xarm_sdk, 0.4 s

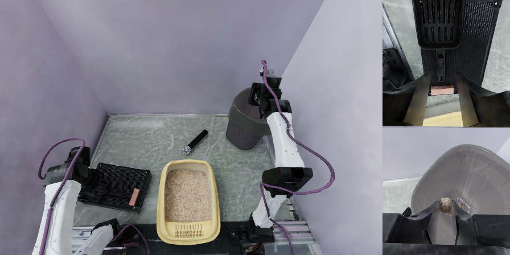R 546 -343 360, 91 -10 -40, -12 -99 -1, 22. L 173 380 186, 16 38 -91, 98 -17 10, 45. Camera -50 -2 858, 63 -4 -78, -3 -100 3
right.set_servo_cartesian([546.0, -343.3, 360.0, -178.1, -66.1, -8.6])
right.set_gripper_position(212)
left.set_servo_cartesian([173.3, 379.6, 186.0, 173.5, -23.7, 82.8])
left.set_gripper_position(441)

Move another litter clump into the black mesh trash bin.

right.set_servo_cartesian([580.2, -380.5, 341.5, -179.7, -66.9, -7.7])
right.set_gripper_position(0)
left.set_servo_cartesian([173.3, 379.4, 185.9, 173.5, -23.7, 82.7])
